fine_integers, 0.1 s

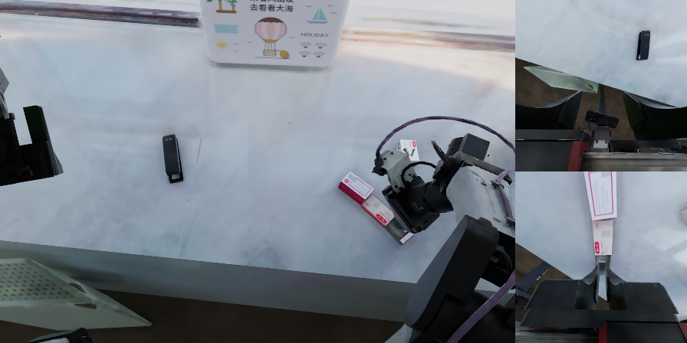R 334 -342 44, 22 27 -94, 72 -70 -3, 11. L 265 316 267, 52 17 -83, 30 -95 0, 86. Camera 35 -72 770, 47 5 -88, 11 -99 0
33370,-34223,4397,-27142,-11353,-4656,1144,26455,31580,26682,-28901,-4472,-8679,8616

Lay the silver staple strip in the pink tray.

33238,-34405,3608,-27415,-11230,-4600,479,26449,31566,26701,-28903,-4471,-8683,8696
